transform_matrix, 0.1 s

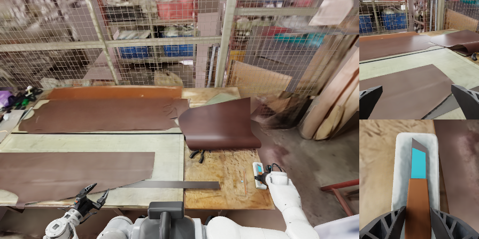R 392 -572 26, 50 -5 -86, -11 -99 0, 28. L 255 398 203, 89 -37 -27, -39 -92 -2, 80. Camera -129 -68 1154, 69 3 -73, 1 -100 -3
right matrix: 0.860 -0.106 0.500 0.392 -0.092 -0.994 -0.054 -0.572 0.503 0.001 -0.864 0.026; gripper: 0.028
left matrix: 0.236 -0.392 0.889 0.255 -0.123 -0.920 -0.373 0.398 0.964 -0.021 -0.266 0.203; gripper: 0.080

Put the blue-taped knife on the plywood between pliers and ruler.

right matrix: 0.862 -0.098 0.497 0.391 -0.085 -0.995 -0.050 -0.570 0.500 0.001 -0.866 0.037; gripper: 0.016
